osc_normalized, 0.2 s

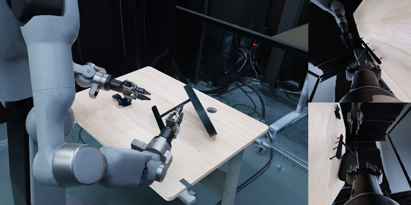R 446 -218 159, 91 40 15, -12 -8 99, 41. L 456 -15 123, 47 -87 -16, 28 32 -90, 37. Camera -279 -893 816, 56 64 -53, 75 -66 0

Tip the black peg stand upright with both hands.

[0.084, 0.012, -0.026, -0.105, -0.093, 0.051, 0.21, 0.051, -0.094, -0.019, 0.131, -0.144, -0.109, 0.28]
